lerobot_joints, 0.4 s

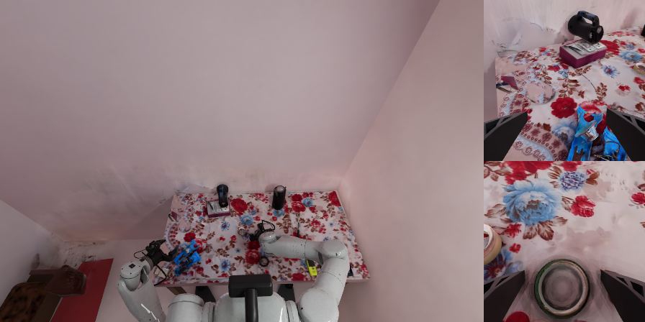R joints -26 -52 -16 -95 103 9 -45, 480 -84 18, 59 15 -79, 25 -97 0, 76. L joints 103 -74 -140 -112 14 35 -83, 361 399 182, 75 -35 -57, -41 -91 2, 90. Camera -86 17 1300, 68 0 -73, -2 -100 -1
{"right_j1.pos": -25.8, "right_j2.pos": -51.6, "right_j3.pos": -15.7, "right_j4.pos": -94.7, "right_j5.pos": 103.2, "right_j6.pos": 9.1, "right_j7.pos": -45.1, "right_grip.pos": 84, "left_j1.pos": 103.3, "left_j2.pos": -73.8, "left_j3.pos": -139.7, "left_j4.pos": -112.2, "left_j5.pos": 14.3, "left_j6.pos": 35.3, "left_j7.pos": -82.7, "left_grip.pos": 100}

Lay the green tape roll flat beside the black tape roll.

{"right_j1.pos": -26.4, "right_j2.pos": -51.9, "right_j3.pos": -16.0, "right_j4.pos": -94.0, "right_j5.pos": 102.7, "right_j6.pos": 8.3, "right_j7.pos": -44.5, "right_grip.pos": 3, "left_j1.pos": 103.3, "left_j2.pos": -73.8, "left_j3.pos": -139.7, "left_j4.pos": -112.2, "left_j5.pos": 14.3, "left_j6.pos": 35.3, "left_j7.pos": -82.7, "left_grip.pos": 100}
